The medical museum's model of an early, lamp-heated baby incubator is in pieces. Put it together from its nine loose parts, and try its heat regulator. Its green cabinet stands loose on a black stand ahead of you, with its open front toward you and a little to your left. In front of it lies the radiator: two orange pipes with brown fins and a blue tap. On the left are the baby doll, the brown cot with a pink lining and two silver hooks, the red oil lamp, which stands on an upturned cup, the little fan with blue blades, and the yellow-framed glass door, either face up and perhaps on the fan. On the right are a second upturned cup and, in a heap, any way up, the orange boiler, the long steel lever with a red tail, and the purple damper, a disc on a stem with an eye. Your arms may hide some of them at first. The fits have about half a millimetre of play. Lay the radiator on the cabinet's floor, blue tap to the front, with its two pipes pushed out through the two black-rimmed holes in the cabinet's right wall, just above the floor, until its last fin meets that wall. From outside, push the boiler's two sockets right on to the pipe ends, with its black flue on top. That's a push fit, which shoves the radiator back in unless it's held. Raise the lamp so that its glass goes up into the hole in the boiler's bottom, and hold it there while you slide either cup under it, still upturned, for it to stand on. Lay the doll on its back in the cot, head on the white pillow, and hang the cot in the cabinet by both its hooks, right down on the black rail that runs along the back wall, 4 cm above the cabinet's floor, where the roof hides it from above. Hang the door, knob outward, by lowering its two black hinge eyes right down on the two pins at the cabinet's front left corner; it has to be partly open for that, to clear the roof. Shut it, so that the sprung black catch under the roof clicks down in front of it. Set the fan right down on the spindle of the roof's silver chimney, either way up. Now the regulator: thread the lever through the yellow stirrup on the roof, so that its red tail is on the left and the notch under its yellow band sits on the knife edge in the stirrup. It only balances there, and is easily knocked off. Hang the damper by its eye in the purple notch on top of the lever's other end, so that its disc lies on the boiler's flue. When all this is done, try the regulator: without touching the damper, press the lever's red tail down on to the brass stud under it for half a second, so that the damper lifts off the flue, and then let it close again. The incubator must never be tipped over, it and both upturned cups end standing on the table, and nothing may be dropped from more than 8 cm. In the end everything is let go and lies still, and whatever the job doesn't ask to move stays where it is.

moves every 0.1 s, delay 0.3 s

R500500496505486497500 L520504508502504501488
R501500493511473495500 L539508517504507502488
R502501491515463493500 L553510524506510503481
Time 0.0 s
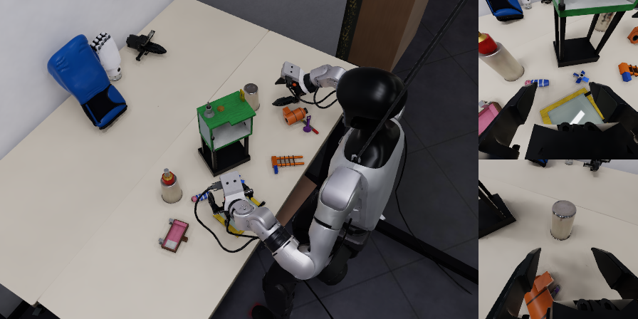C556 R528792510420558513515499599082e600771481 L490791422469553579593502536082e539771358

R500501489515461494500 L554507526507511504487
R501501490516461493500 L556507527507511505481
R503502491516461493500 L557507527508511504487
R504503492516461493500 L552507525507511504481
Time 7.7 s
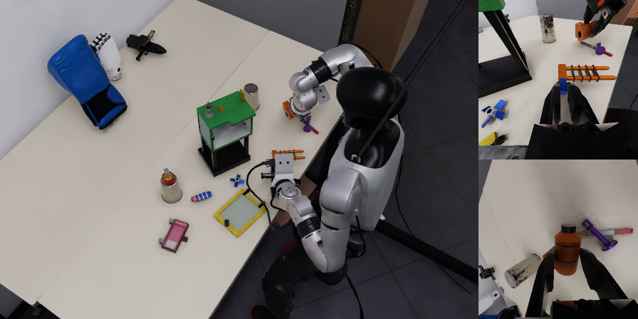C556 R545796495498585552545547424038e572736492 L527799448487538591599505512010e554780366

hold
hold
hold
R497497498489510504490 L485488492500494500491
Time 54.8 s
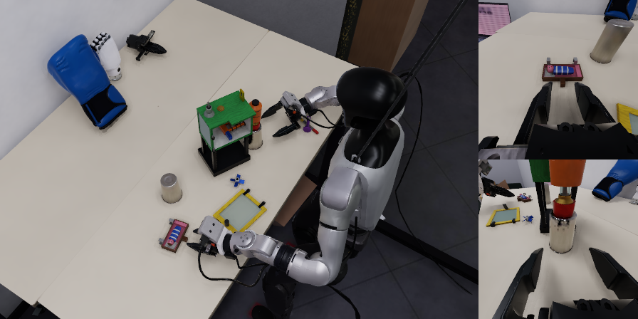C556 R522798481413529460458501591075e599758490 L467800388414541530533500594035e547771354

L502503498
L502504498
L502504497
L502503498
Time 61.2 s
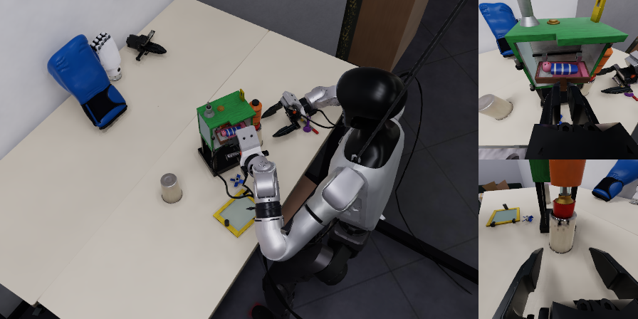C556 R522798481413529460458501591075e599758490 L497767446460537584590501543010e522762367

L497501509500495499491
L497500508500496499491
L499501506
L499500504
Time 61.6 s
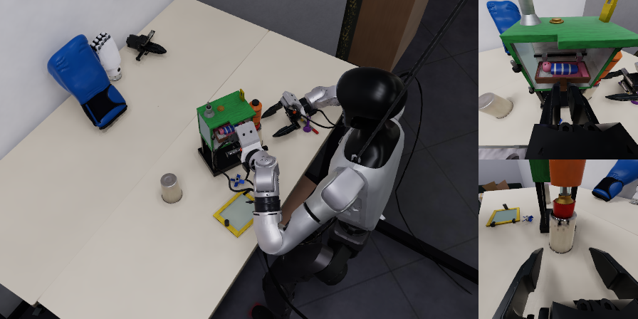C556 R522798481413529460458501591075e599758490 L496768448454537581587501549010e521764371

L500500503
L500499503
L500499503
L500499503
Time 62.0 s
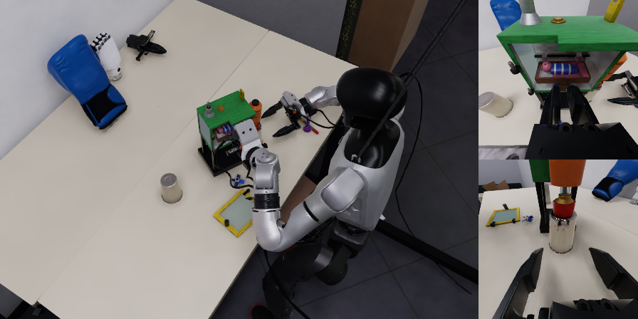C556 R522798481413529460458501591075e599758490 L496768449452538579586501551010e520765373

L499499502
hold
hold
hold
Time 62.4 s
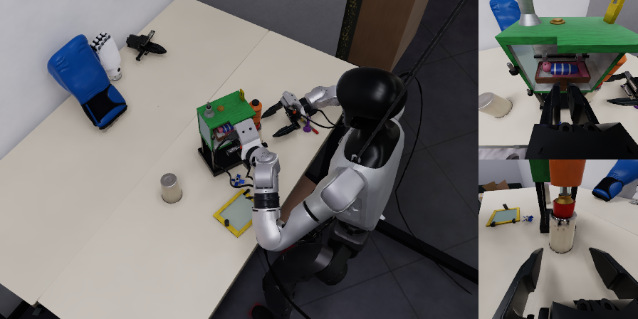C556 R522798481413529460458501591075e599758490 L496768450452538579586500551010e520765374

hold
L500500502
L500500503
L499500504
L496500505
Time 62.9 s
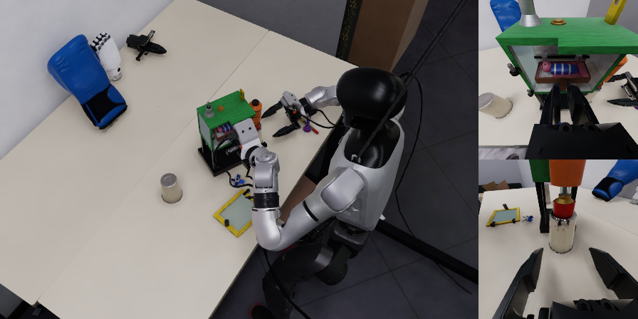C556 R522798481413529460458501591075e599758490 L495768450452538579586500551010e520765374

L495500506
L495501506
L495501506
L495500506
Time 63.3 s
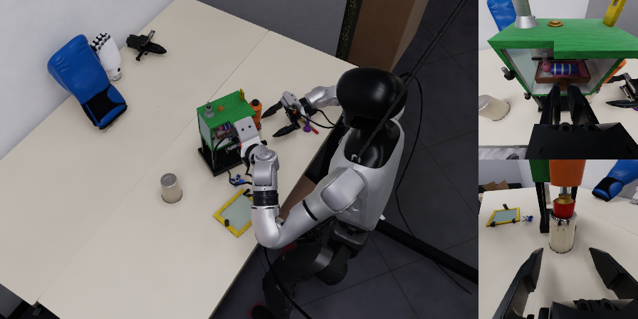C556 R522798481413529460458501591075e599758490 L495768452453538580586499551010e519765376

L496500503
L498500501
L499501500
L499502500499499500491
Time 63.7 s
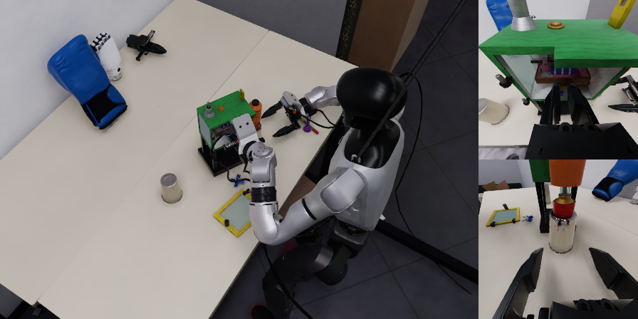C556 R522798481413529460458501591075e599758490 L494768454453538580586500551010e518764378

L499502499
L499503499
hold
hold
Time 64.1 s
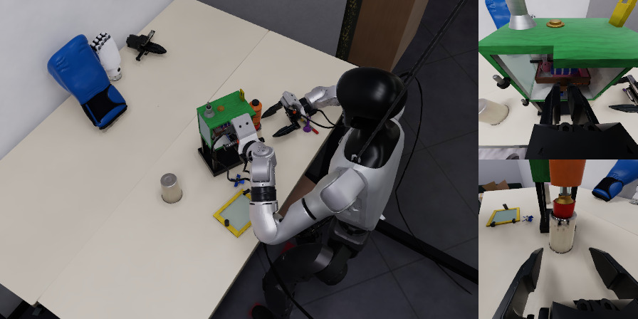C556 R522798481413529460458501591075e599758490 L494769454453539579586500551010e518764378

hold
hold
L499501499
L499502500
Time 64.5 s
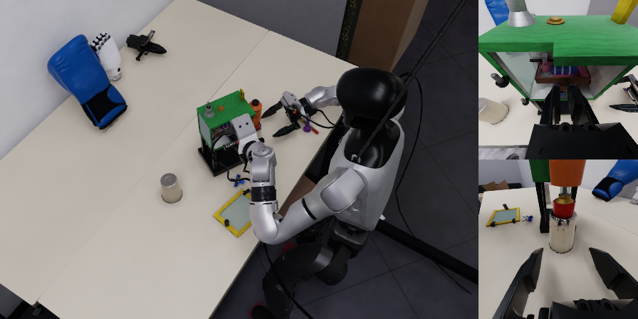C556 R522798481413529460458501591075e599758490 L494769454453539579586500551010e518765378

L499503500
L499503500
L500503500
L500503500
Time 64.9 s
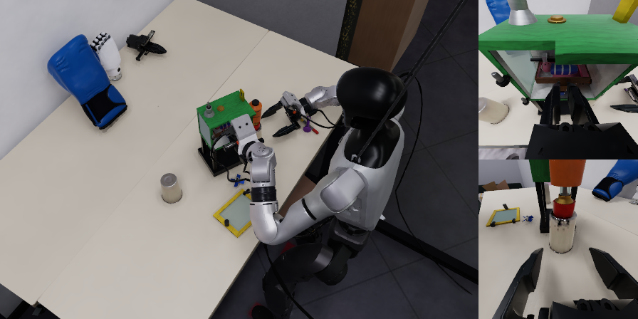C556 R522798481413529460458501591075e599758490 L493769454452539579586500552010e519765378

L500502500
hold
hold
hold
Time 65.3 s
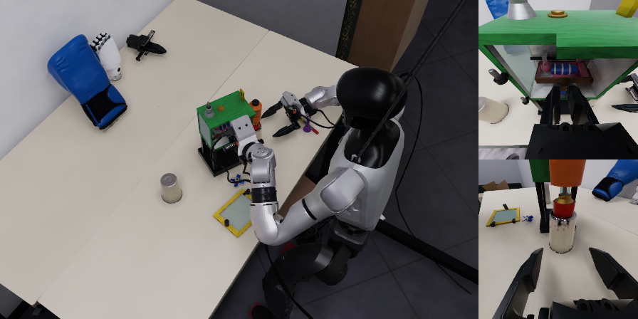C556 R522798481413529460458501591075e599758490 L493770454452539579585500552010e519765378

L500501500499500500521
L500501500499500500521
L501501500499500500517
hold
hold
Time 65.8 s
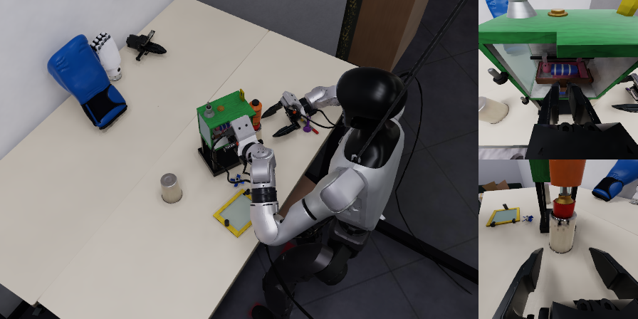C556 R522798481413529460458501591075e599758490 L493771454452539579585500552021e519765378

hold
hold
L508499489
L514499477
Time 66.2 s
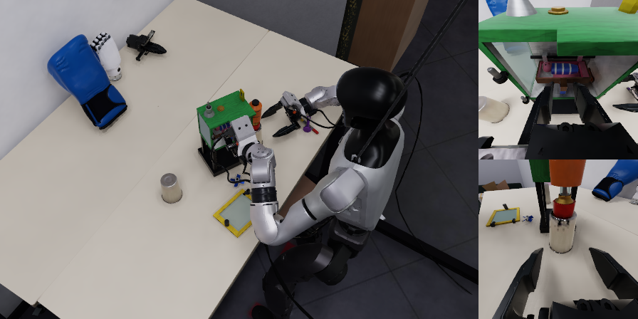C556 R522798481413529460458501591075e599758490 L493771454452539578585501552030e519765377

L517498467501501501500
L518495467
L509498471497513505500
L502502476490525508500
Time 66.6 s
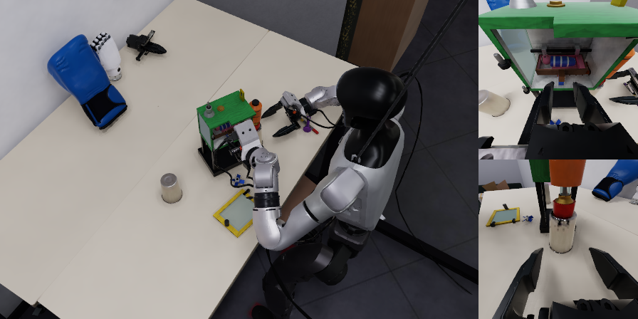C556 R522798481413529460458501591075e599758490 L496772449452540578586501552030e521765373

L491507475485531511500
L490510476484532511500
L489513474483532511500
L490515473482533511500
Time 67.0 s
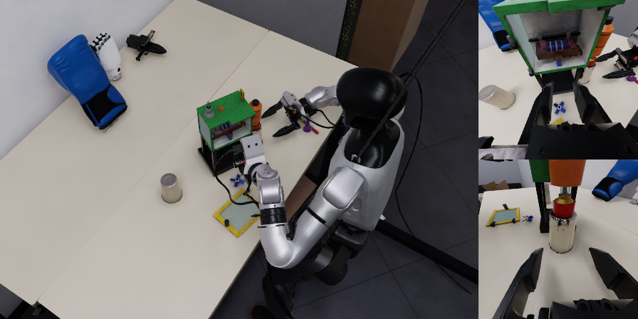C556 R522798481413529460458501591075e599758490 L500773439466545583594509533030e525759360

L490516472482533510500
L490516471482533511500
L490518469481533511500
L489519468480533511500
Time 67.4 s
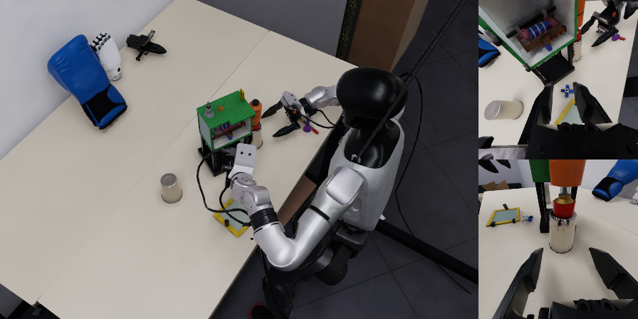C556 R522798481413529460458501591075e599758490 L499776431495558581597522490030e524749355

L489519467480533510500
L491520467480533510500
L491519466480533510500
L491519466480533510500
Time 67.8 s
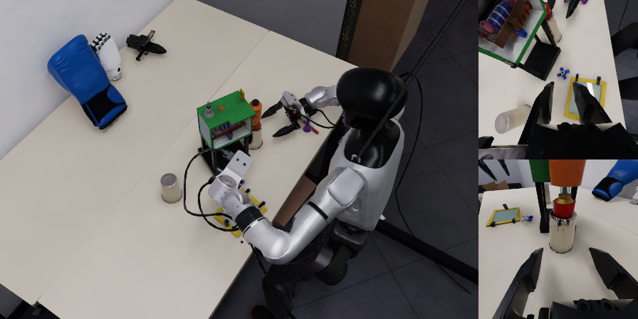C556 R522798481413529460458501591075e599758490 L496781423518574565580528447030e520747359

L490518466480533510500
L490518465480533510500e487481519
L492517466482529508500
L496517468484525505500
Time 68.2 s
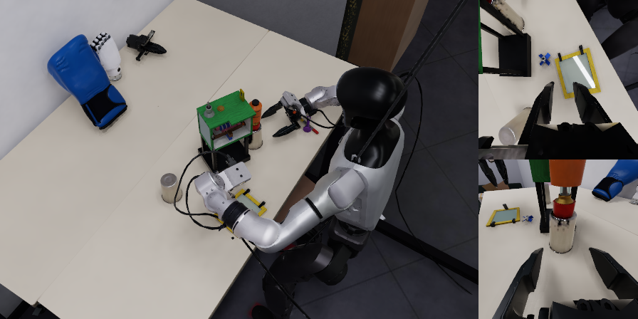C556 R522798481413529460458501591075e599758490 L494786414529588537547521414030e515747366

L498513476488518503500
L497509482491513503500
L497505488495506502500
L497502493497502501500
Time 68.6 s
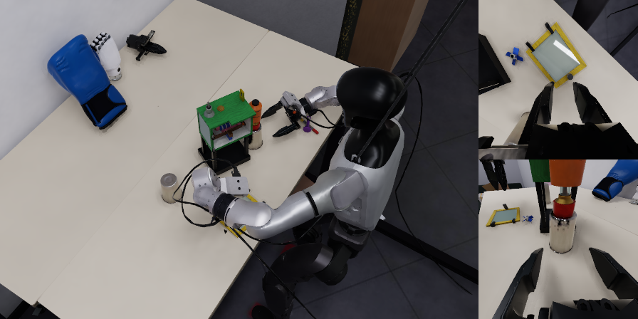C556 R522798481413529460458501591075e599758490 L491791405527596510512507401030e511742372

L498500496
L498500497
L498500498
L498499498
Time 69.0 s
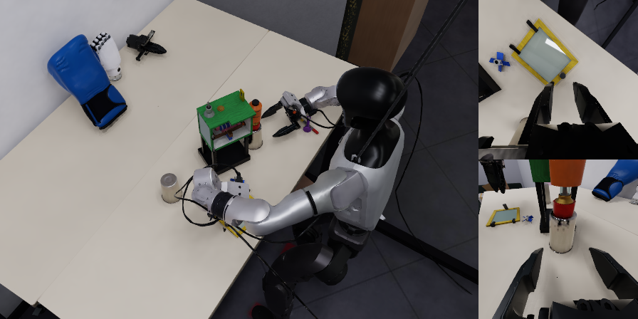C556 R522798481413529460458501591075e599758490 L491793402526597501502501400030e511742374

L499499498
hold
hold
hold
